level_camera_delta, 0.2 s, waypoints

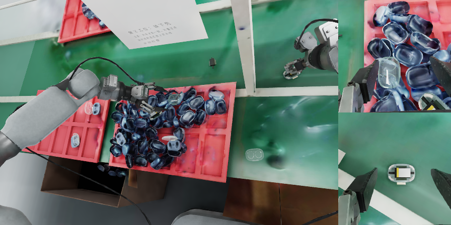R 160 766 379, -18 89 42, 92 0 39, 70. L -292 722 285, 62 78 0, -10 7 -99, 65. Camera 861, -35 89 29, 93 36 0

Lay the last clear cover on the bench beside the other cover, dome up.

R500500500500500500500 L483502511500502500502
